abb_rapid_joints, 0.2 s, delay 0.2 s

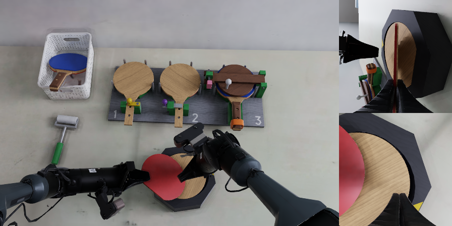R joints 32 99 -58 1 43 -4, 290 -122 88, 17 11 -98, 58 -82 1, 0. L joints -24 101 -30 67 -49 61, 243 27 110, 23 -85 -47, -14 45 -88, 4. Camera -2 -50 946, 46 2 -89, 4 -100 0
T_ROB_R: MoveAbsJ [32.0,98.8,-57.9,1.2,43.2,-4.3], vmax, fine, tool0;
T_ROB_R: g_MoveTo 0.0;
T_ROB_L: MoveAbsJ [-23.8,100.8,-30.0,67.0,-48.7,61.0], vmax, fine, tool0;
T_ROB_L: g_MoveTo 3.9;

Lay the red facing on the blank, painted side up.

T_ROB_L: MoveAbsJ [-23.5,99.9,-30.0,67.0,-48.8,61.1], vmax, fine, tool0;
T_ROB_L: g_MoveTo 0.0;
